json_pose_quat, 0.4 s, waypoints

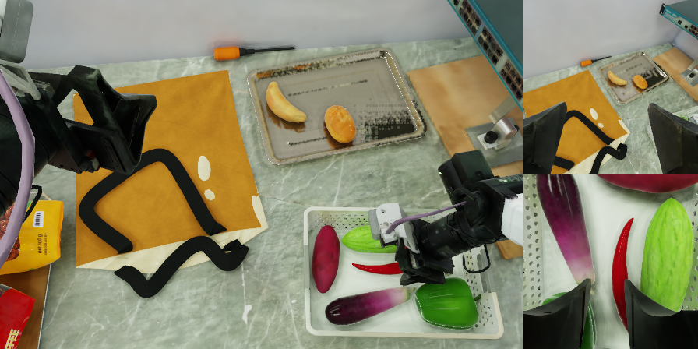R 216 -205 52, -6 61 -79, 99 -5 -12, 35. L 304 171 457, 90 -42 -15, -40 -91 11, 88. Camera 21 38 804, 46 -3 -89, -8 -100 -1
{"right": {"position": [0.216, -0.205, 0.052], "rotation": [0.262, -0.698, -0.637, -0.194], "gripper": 0.035}, "left": {"position": [0.304, 0.171, 0.457], "rotation": [0.178, 0.748, -0.120, 0.629], "gripper": 0.088}}

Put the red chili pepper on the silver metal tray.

{"right": {"position": [0.218, -0.196, 0.022], "rotation": [0.269, -0.693, -0.635, -0.210]}}
